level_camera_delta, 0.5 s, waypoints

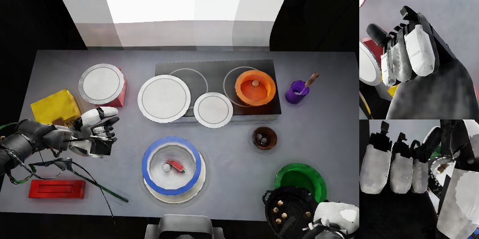R 362 775 -41, -9 98 -17, -52 -19 -83, 15, tips 44 92 65, 46 50 70, 26 75 5, 39 74 -10, 51 73 -28. L -215 726 292, 58 16 80, -9 99 -13, 25, tips 19 -97 76, 19 -46 77, 18 -73 13, 35 -73 3, 51 -72 -7. Camera 870, -3 93 36, 100 4 0

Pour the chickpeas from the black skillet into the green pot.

R462494491477525520485t500500500i500500500 L500500500500500500504t500501500m500500500
